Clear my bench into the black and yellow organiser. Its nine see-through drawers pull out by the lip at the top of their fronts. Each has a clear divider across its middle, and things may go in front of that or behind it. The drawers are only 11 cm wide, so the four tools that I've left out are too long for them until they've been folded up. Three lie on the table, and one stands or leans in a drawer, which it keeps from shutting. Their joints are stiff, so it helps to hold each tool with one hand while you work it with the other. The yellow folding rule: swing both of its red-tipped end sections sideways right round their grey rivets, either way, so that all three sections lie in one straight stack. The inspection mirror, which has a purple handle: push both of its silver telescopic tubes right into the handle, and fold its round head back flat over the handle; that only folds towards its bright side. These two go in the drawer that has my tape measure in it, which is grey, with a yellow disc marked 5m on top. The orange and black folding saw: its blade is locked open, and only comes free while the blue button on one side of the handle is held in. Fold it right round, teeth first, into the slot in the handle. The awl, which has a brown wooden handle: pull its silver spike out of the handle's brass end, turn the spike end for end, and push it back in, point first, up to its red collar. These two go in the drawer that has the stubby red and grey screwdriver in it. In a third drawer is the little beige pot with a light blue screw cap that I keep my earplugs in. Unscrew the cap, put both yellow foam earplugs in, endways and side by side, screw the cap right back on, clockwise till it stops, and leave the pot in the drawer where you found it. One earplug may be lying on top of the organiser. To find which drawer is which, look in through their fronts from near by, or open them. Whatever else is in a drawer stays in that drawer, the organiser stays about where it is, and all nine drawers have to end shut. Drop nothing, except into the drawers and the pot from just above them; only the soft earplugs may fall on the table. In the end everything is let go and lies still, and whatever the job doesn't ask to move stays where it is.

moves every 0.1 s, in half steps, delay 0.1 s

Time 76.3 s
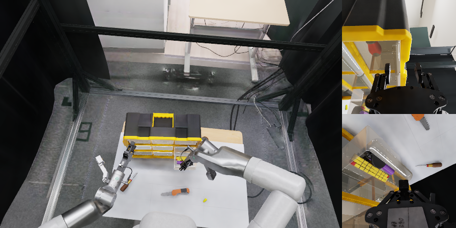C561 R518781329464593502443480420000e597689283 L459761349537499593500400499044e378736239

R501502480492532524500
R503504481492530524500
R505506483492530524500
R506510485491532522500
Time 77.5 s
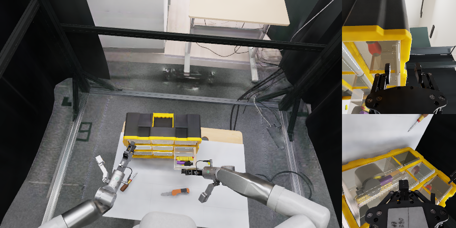C561 R518784323431568525427436474000e619704262 L459761349537499593500400499044e378736239

R505514493491532522500
R501512492490530524500
R503512493492530524500e513534470
R503514493491532522500e512534470
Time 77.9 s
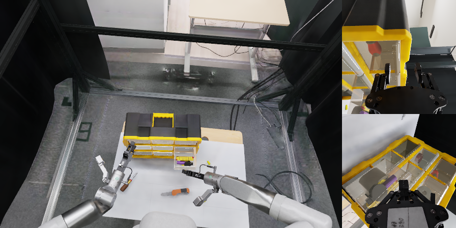C561 R519785323428559538435424494000e622709256 L459761349537499593500400499044e378736239

R503512493490532524500
R501512494492530524500
R503514495491532522500
R501514494491532522500
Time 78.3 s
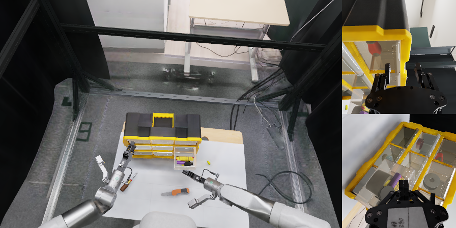C561 R519787323430549552449415512000e624715252 L459761349537499593500400499044e378736239

R501514494491530522500
R501514492492530524500
R501512494492530524500
R498510512494516513500
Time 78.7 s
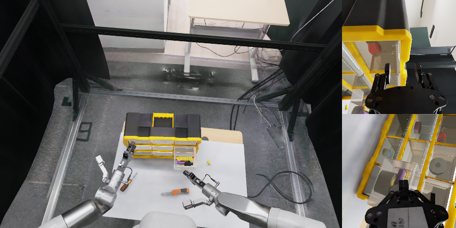C561 R520789323436542565468409526000e623719251 L459761349537499593500400499044e378736239

R497504535
R502498562
R503498574e488514526
R503498556e491514518
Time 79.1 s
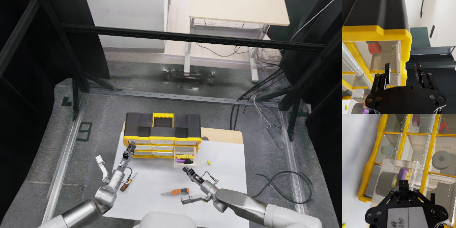C561 R520790330437541566472409530000e622721255 L459761349537499593500400499044e378736239

R505498556
R503502558
R505498556
R503498546
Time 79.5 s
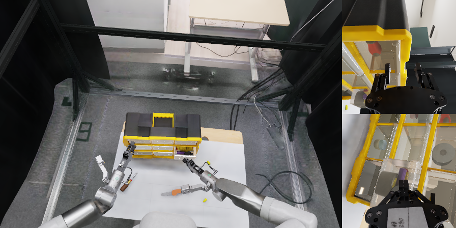C561 R520790341437541566472409530000e619723259 L459761349537499593500400499044e378736239

R502500540
R502498538
R503498532
R502498526
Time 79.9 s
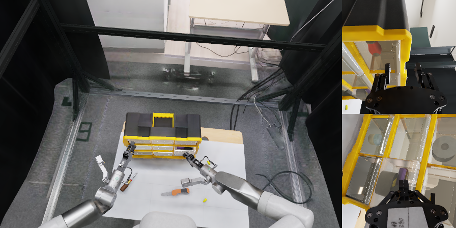C561 R520790348437541566472409530000e617723262 L459761349537499593500400499044e378736239

R501498522
R502498516
R502498514
R502500514
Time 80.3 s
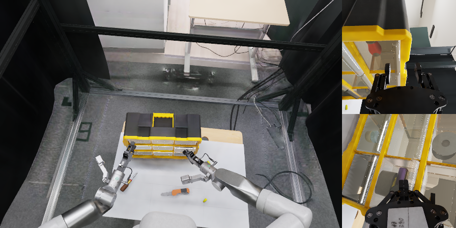C561 R521790351437541566472409530000e616724264 L459761349537499593500400499044e378736239

R500500516
R500500516
R502498512e498508500
R501498506e499508496
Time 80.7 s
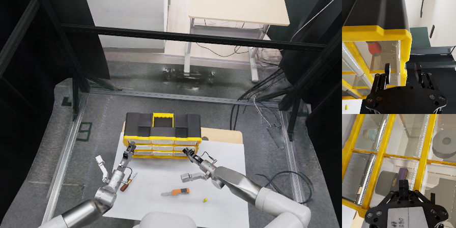C561 R520790353437541566472409530000e616724265 L459761349537499593500400499044e378736239

R503498506
R505500505
R505500505
R505500505
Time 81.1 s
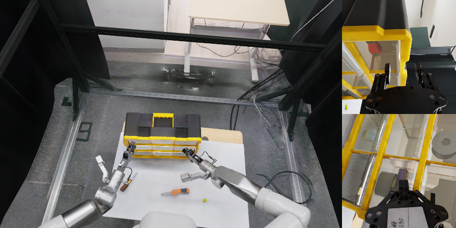C561 R520790353437541566472409530000e616725264 L459761349537499593500400499044e378736239

R505500505
R505500505
R505500505
R504500475 L500500516
R504500445 L501498532
R499502443 L499496531
R500502472 L500496526e522546484
R501500494 L502498528e529556479
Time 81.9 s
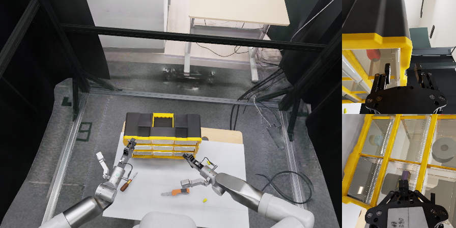C561 R520790346437541566472409530000e618724261 L459761353537500593500400499044e379739240

L493488521
L495478509
L500480498e511516478
L499488492e515524469
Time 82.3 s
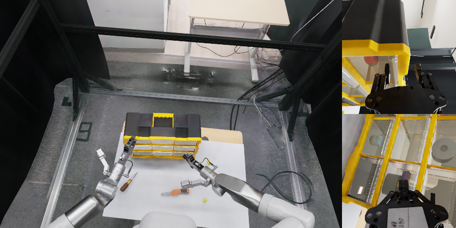C561 R520790345437541566472409529000e618724260 L460760357537501593501400500045e382745237

L498488484
L499490480
L500500488502500498469e514518474
L500510498502500500469e525530476
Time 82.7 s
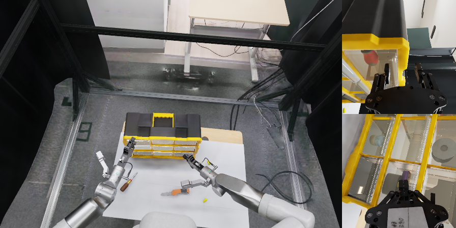C561 R521790345437541567472409529000e618724260 L460760354537501593501400501041e384748232

L499514504502500498477
L497510507504500499493
L497504509504498499493
L499502508502498500495e517522493
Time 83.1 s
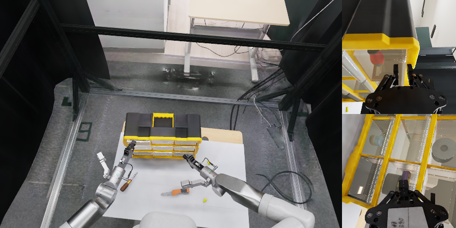C561 R521790345437541567472409529000e618724260 L459764354537500593500400500015e387752229

L501500504500500500486e515518492
L500498502500500498488
L500498500500500500489
L500498500500500500489
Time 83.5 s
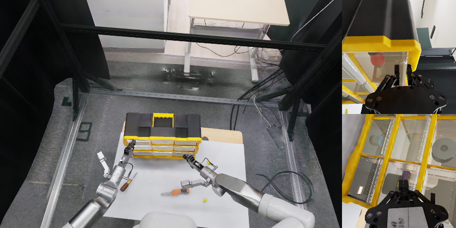C561 R521790345437541567472409529000e618724260 L459764355537500593500400500012e389754228

hold
L500498484
L499498468
L498498448
L498500436
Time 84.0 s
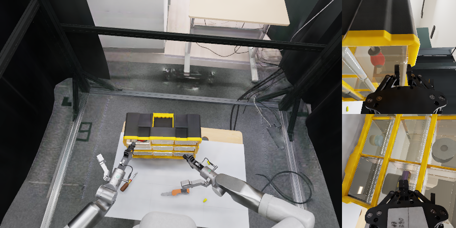C561 R521790345437541567472409529000e618724260 L459764350537500593500400500012e389752225

L499500458e503486457
L498498464e508490458
L498498460
L497500456
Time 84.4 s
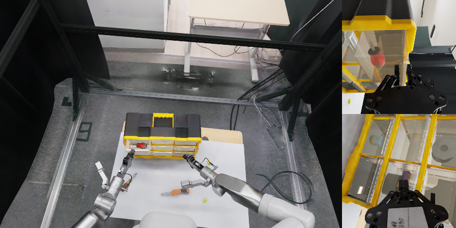C561 R521790345437541567472409529000e618724260 L459764341537500593500400500012e388748217

L498500474
L499498480
L499498480
L499498478
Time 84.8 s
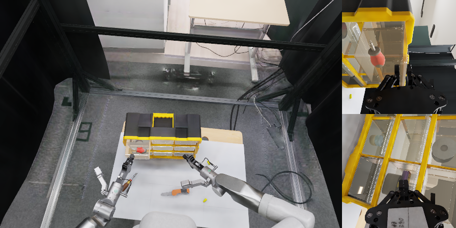C561 R521790345437541567472409529000e618724260 L459764336537500593500400500012e388744213

L497498482
L498500486
L498500488
L498498488
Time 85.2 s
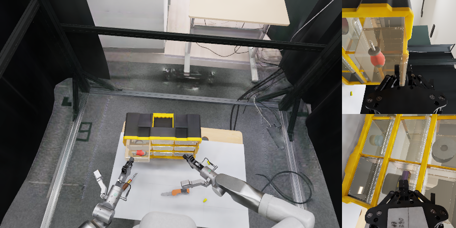C561 R521790345437541567472409529000e618724260 L459764332537500593500400500012e387742210

L498498488e507496483
L498498490e508498485
L497498496
hold
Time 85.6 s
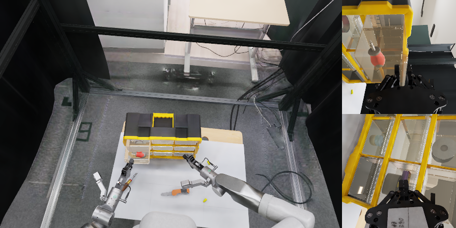C561 R521790345437541567472409529000e618724260 L459764330537500593500400500012e388741208

hold
hold
L498500500500500500516
L498500500500500500516
L500498500502500500513
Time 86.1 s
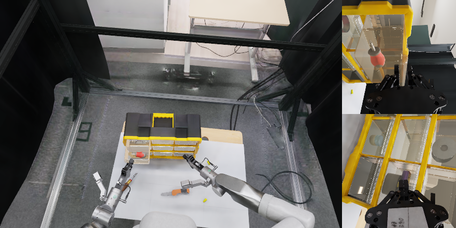C561 R521790345437541567472409529000e618724260 L459764330537500593500400500018e388741207

hold
hold
hold
hold
R501514484487508496538 L500504476
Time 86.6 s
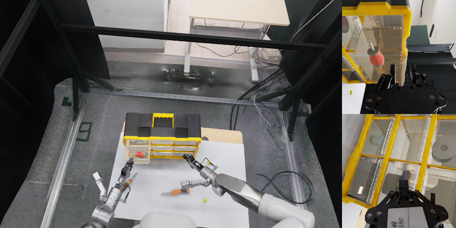C561 R521790345437541567472409529000e618724260 L459764330537500593500400500026e388740207

R503528467474514492538 L499504452
R499532458468514491531 L511516454497510507508
R500530460468514491511 L524526470498518512508e491478497
R498528460470514490500 L529528479500524516506e488488512
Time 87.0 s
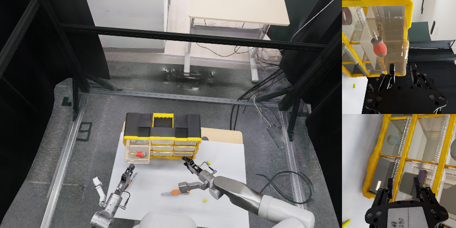C561 R522797338447556564471417548037e618724260 L460765323541500591502400499030e387736204

R496526458470512490500 L527532480500524516500
R496528458470512490500 L527532480500524516500
R496528462470514490500 L529532479500524516500
R496528460470514490500 L529530481500524516500
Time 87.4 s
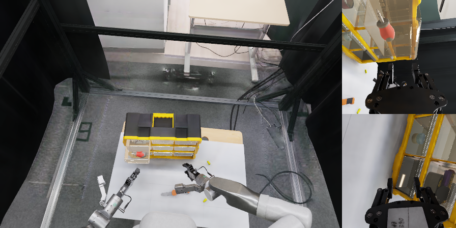C561 R523804330458573554471433568037e617724263 L466771319556505583513401497034e384733208

R496528460470514490500e485516519 L529528481500524516500
R496528460470514490500e483518519 L529530479500524516500
R496530458469514493500 L531532479500524516500
R498532460469514493500 L531532479500524516500
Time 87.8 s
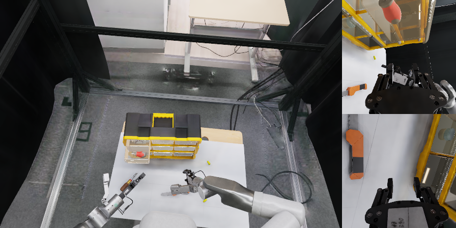C561 R524810321470586540476452584037e613727267 L473777315568512572523403494034e381732214

R500532462468514491500 L529530479500524516500
R498530464472512490500 L527528482500522514500e494504523
R498524472477510494500 L524522484500520512500e497508519
R498520474481510495500 L519518489500514510500
